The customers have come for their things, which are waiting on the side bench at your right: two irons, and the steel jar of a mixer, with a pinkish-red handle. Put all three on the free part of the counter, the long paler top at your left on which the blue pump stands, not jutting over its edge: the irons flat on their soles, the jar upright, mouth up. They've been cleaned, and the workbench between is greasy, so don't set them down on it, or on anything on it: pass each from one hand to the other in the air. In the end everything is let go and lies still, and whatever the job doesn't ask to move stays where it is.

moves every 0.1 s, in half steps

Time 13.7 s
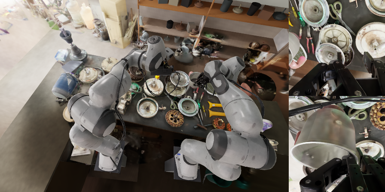C560 R603708399464591520479513403009e593628272 L546693408531595511406528518042e454629304

R436502499500470498492 L565496515494504496500
R458500499500480500492 L539498511
R468500500500486500492 L529498510496500498500
R468500498500484500492 L528496506
R460500501500484500492 L536498505496502498500
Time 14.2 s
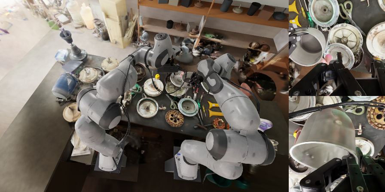C560 R590709399463592512499513401009e593628274 L559692411533594506407532519042e459632314

R470500500500488500492 L528500506
R480500497498490500492 L519500507496500500500
R480500497498490500492 L514498505
R480498501500492500492 L514498505
R482500499500492500492 L514500503498502500500
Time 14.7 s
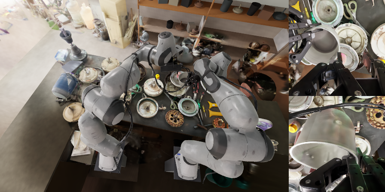C560 R586709399463592509507512401009e593627276 L563692412534594504407533519042e462634318

R482500499500492500492 L516498501
R482500499500492502492 L514500505
R488498501 L508500503
R494498498
R494498498
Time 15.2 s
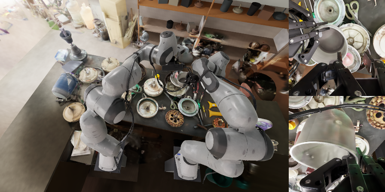C560 R584710399463592508511513401009e593627276 L565692413534594503407533519042e463635320

R494498498
R494498498
R494498498
R496498498
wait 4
L512526499498498500500
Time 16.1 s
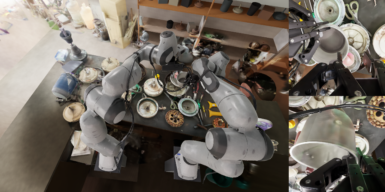C560 R583709399462592507511513401009e593627276 L565692413534594503407533519042e463635320

L524552498498496500500
L532566502498496500500
L518536503
L508520503
L506520502
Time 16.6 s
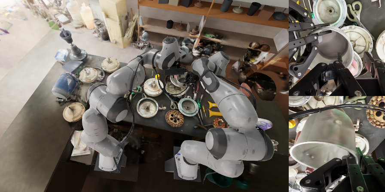C560 R583709399462592507511513401009e593627276 L570703412533594502407532516042e465637323

L510530501
L512526503
L508518503
L506518502
L506518502
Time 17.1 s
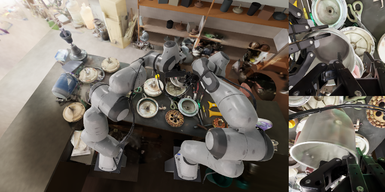C560 R583709399462592507511513401009e593627276 L572709412533594502407532516042e467638325

L506514502
L506512502
L506514504
L506514504
L504508502
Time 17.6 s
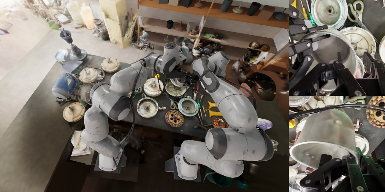C560 R583709399462592507511513401009e593627276 L573712413533594502407532516042e467638325

hold
L500502500500500500460
L500502502500500500460
L500502502500500500461
L500502502500500500471
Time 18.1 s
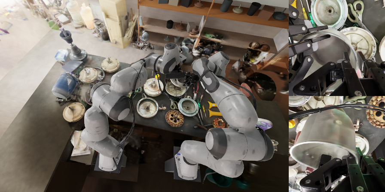C560 R583709399462592507511513401009e593627276 L573712413533594502407532516015e468638326

L500500502500500500481
L502500500500500500490
L502500498500500500492
L502500498500500500492
L502500500500500500492
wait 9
R498500500500500500524
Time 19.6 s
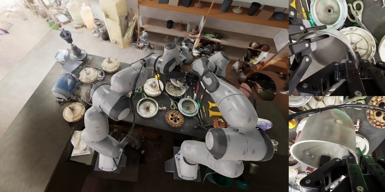C560 R583709399462592508511513401009e593627276 L573712413533594502407532516008e468638326

R498500500500500500524
R500500500500500500523
R506502504500502500514 L498498500500500500494
R506504502500502500506 L494496502500498500494
R502504500 L496496500500500500494
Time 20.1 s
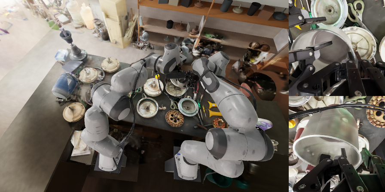C560 R583709399462592508511513401033e593627276 L573712413533594502407532516006e468639326

hold
hold
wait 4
R512472499
R524444496
R530428492
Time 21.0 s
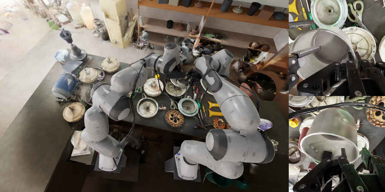C560 R585704399462592509511514402033e593628275 L573712413533594502407532516006e468638326

R539444485494508498505 L478498502
R549460483492516499505 L456494503
R559462478492518499500 L442490504500498500494
R537472483494510500500 L466494500
R533486484492514499508 L470496498
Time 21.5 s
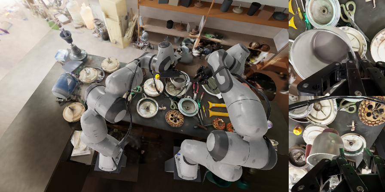C560 R597692394463592508498508400039e594628271 L564710413533594502407532515006e463635321

R541496481490522499508 L458496503
R560498472490528501515 L434490507502498500494
R560500468488530503508 L430488503
R560510468488532501507 L434490499500498502494
R560512468488532501500 L432490501
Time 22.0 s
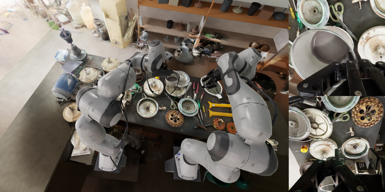C560 R612693388464593509471498404054e593628269 L548708414532595503406531514006e457632314

R560510466488532503500 L432490503
R560510464488532503500 L432492499500498500494
R560512468488532505500 L434492499
R558514466488532505500 L434492499500498502494
R558514464488534507500 L432492497500496502494
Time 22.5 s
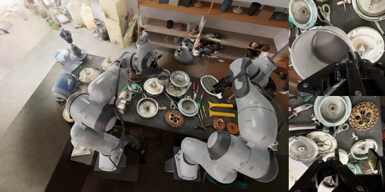C560 R628696379463592511443487419054e593628267 L529706415531595504405530512006e452629307

R558514464488532505500 L432492497
R556514464490532507500 L431492495500498502494
R556514464490532507500 L431492495
R556516464491532509500 L431494495500496502494
R554516464491532509500 L431494495
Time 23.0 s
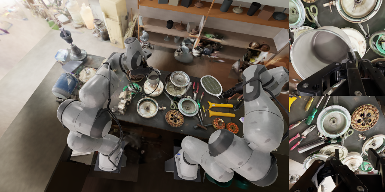C560 R643700369461591515422476442054e593628266 L511704413529596505405529510006e448628299

R556518466491532511500 L433494493500498502494
R556520466493532511500 L433496493498498502494
R556520466495532510500 L431496491
R554520464495532510500 L429496491500496502494
R552520466495532510500 L429496489
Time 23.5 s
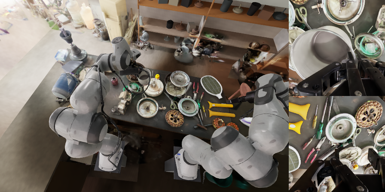C560 R657705360458588523411465470054e595628267 L493702411528596505404528507006e444627292

R554520466495532512500 L431496489500498502494
R554522466497532512500 L431498489498498502494
R554522464499532512500 L431498489498496504494
R554524464499532510500 L431498487
R552524464499532512500 L431498485500498502494
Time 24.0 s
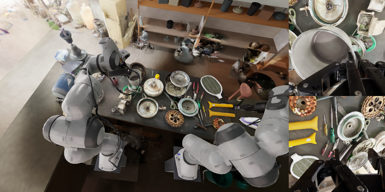C560 R671710350457584534411455499054e598628269 L475702408526596505404526504006e442628286

R552524464499532512500 L431498485500496502494
R552524464499532512500 L431500485
R552524464501530510500 L435500483498498502494
R550526464503530512500 L433500483498498502494
R551528462503532512500 L433500483498496504494
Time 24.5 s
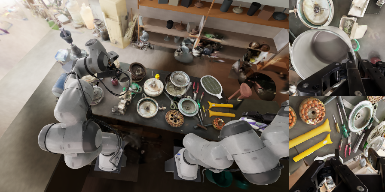C560 R685717340460578548420445524054e602628271 L457702404525597505403525501006e440628280

R551528462503532512500 L432502481
R549526462503530510500 L432502479
R547528463503530510500 L432502479500498502494
R549530462505530510500 L432502479500496504494
R549530462505530510500 L434504477
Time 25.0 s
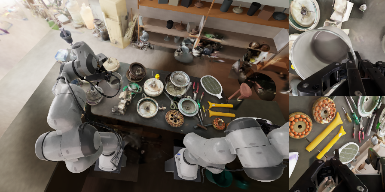C560 R696723330468574560434438542054e607628274 L442702399523597506403523499006e439629276

R549530460507530510500 L434504475498496502494
R549528460507530510500 L434504475
R547530461507530510500 L436504476498498502494
R547532461507530508500 L434506475498498502494
R547530463509530507500 L434506473498496504494
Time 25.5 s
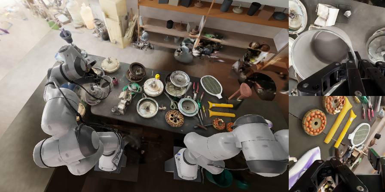C560 R709731319481567572454430554054e615630278 L425703393522597506403522496006e438630272

R547530461509528507500 L436506472
R547532459508528505500 L438506470
R547532461508528505500 L436508470498498502494
R545532459508530505500 L436508470498496502494
R545534459510528505500 L440508470
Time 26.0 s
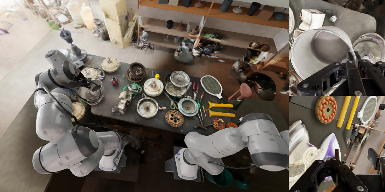C560 R722740307501560580477422558054e625633282 L406706385520598506402521493006e438631270

R547534459510528503500 L438510468498498502494
R547534459510528503500 L435510466498496504494
R545534459510528503500 L439508466
R543534459510528501500 L439510466498498502494
R543534459510528501500 L439510466498496502494
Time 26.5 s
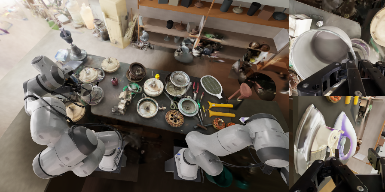C560 R733749295522552582495416555054e635638284 L390708376518598506402519490006e438631268

R543534461510528501500 L439512466
R532526472508520501500 L439512466498498502494
R521518482504510500500 L435512464
R517508491502506500500 L437512466498498502494
R512504495 L439512464498496504494
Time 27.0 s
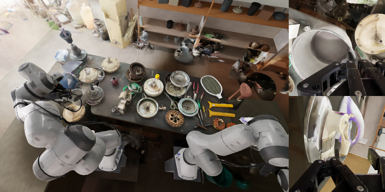C560 R739754289534548581504414550054e641642285 L375711366517598505402518487006e437631269

R504506500 L441514464
L441514464498498502494
L439516462498496502494
L439514462
L443514462498498502494
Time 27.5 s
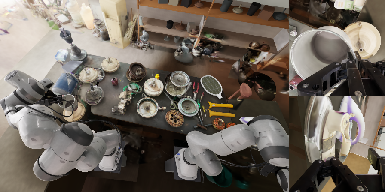C560 R739754289534548581504414550054e642642285 L362715357515599506403516484006e436631270

L443514460
L441516460496498502494
L443516458496496502494
L443516458
L445516458498498504494
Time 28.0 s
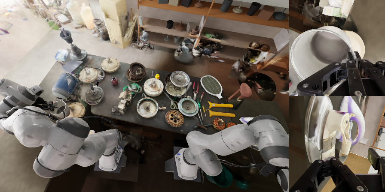C560 R740754289534548581504414550054e642642285 L348719346515599505403515482006e434630273

L445516458
L447518456498498502494
L445518454498496500494
L447516458498496502494
L449516459
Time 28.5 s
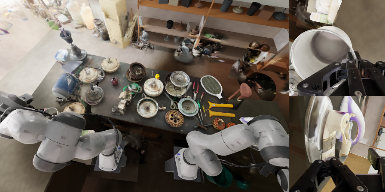C560 R740754289534548581504414550054e642642285 L333724333512599504403513478006e430630279

L449518457498498502494
L447520454
L449520455498498502494
L449520455496498502494
L451520457496498502494
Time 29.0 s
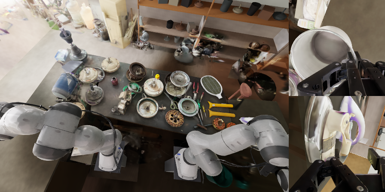C560 R740754289534548581504414550054e642642285 L321730321511599504404511476006e425630290

L455530461
L459542465500498500494
L459550463
L470532476498498502494
L481536487
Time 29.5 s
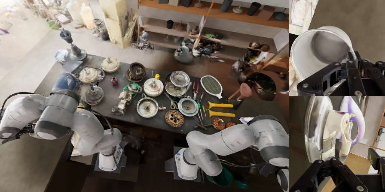C560 R740754289534548581504414550054e642642285 L312740313510599503404511474006e418633307

L487546493
L487558483
L490550495
L494532502
L498528498
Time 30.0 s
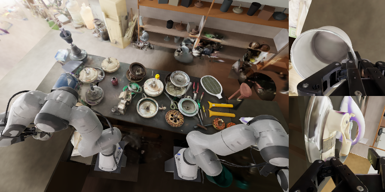C560 R740754289534548581504414550054e642642285 L311751312510599503404511474006e413636314

L496526496
L496520500
L496516500
L498514498
L498514498
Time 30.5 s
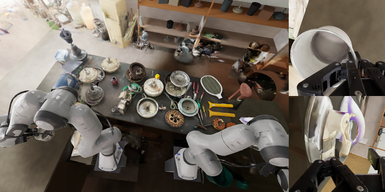C560 R740754289534548581504414550054e642642285 L311756312510599503404511474006e411638316

L498514498
L498514498
L498508498
L498502496
L498498498
